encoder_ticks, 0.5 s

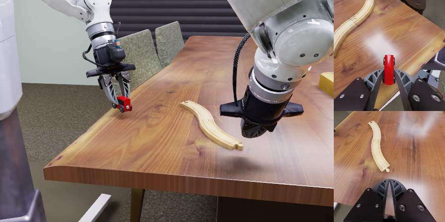R joints 12 -62 -58 -72 82 -2 36, 509 -83 59, 10 56 -82, 98 -18 -1, 0. L joints -20 17 52 -129 -29 33 -38, 261 229 47, 20 -42 -88, -89 -46 2, 20. Camera 226 -636 336, 18 92 -35, 98 -19 0
2179,1341,1384,1225,2976,2026,2463,0,1822,2239,2637,583,1720,2427,1617,20

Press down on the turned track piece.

2179,1341,1384,1225,2976,2026,2463,0,1787,1806,2652,684,1327,2385,1857,0
